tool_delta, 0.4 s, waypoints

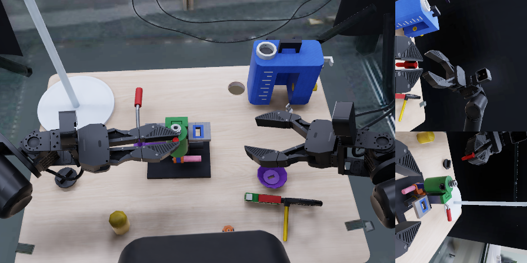R 118 720 446, -87 34 34, 37 0 93, 73. L -50 661 397, 97 13 19, 16 23 -96, 13. Camera 906, 0 84 54, 100 0 0

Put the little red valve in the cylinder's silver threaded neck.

R500501500500500500502 L477440510526511474487
